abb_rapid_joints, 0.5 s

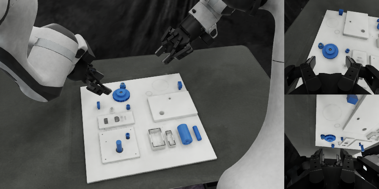R joints -6 34 -7 -100 48 100 -4, 590 -202 144, -18 75 -64, -97 -24 0, 41. L joints -15 22 -3 -126 -75 147 80, 543 11 95, 15 -62 -77, -97 -23 0, 70. Camera -107 9 720, 67 -13 -73, -19 -98 0
T_ROB_R: MoveAbsJ [-5.5,34.0,-6.7,-99.6,48.5,99.9,-4.4], vmax, fine, tool0;
T_ROB_R: g_MoveTo 41.4;
T_ROB_L: MoveAbsJ [-14.7,21.9,-2.6,-126.4,-75.3,146.8,80.4], vmax, fine, tool0;
T_ROB_L: g_MoveTo 70.3;

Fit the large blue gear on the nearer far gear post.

T_ROB_R: g_MoveTo 41.3;
T_ROB_L: MoveAbsJ [-14.7,22.5,-2.5,-125.9,-75.4,147.0,80.6], vmax, fine, tool0;
T_ROB_L: g_MoveTo 70.5;
